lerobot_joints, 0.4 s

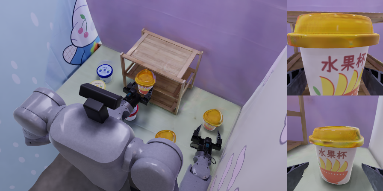R joints -114 -68 93 -83 24 -24 10, 414 -321 57, 99 6 -10, 6 -100 0, 82. L joints 93 -60 -40 -113 -18 -1 44, 433 39 196, 99 -16 -5, -16 -99 0, 71. Camera -184 -242 1107, 51 24 -83, 43 -90 0
{"right_j1.pos": -114.5, "right_j2.pos": -67.8, "right_j3.pos": 93.1, "right_j4.pos": -82.9, "right_j5.pos": 24.0, "right_j6.pos": -24.1, "right_j7.pos": 9.7, "right_grip.pos": 99, "left_j1.pos": 93.1, "left_j2.pos": -60.2, "left_j3.pos": -40.5, "left_j4.pos": -112.8, "left_j5.pos": -18.1, "left_j6.pos": -0.7, "left_j7.pos": 44.2, "left_grip.pos": 86}

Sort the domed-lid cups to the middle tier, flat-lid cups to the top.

{"right_j1.pos": -104.5, "right_j2.pos": -68.3, "right_j3.pos": 90.5, "right_j4.pos": -75.7, "right_j5.pos": 23.0, "right_j6.pos": -22.1, "right_j7.pos": 9.6, "right_grip.pos": 99, "left_j1.pos": 84.0, "left_j2.pos": -66.6, "left_j3.pos": -43.0, "left_j4.pos": -102.4, "left_j5.pos": -21.5, "left_j6.pos": 0.4, "left_j7.pos": 39.8, "left_grip.pos": 81}
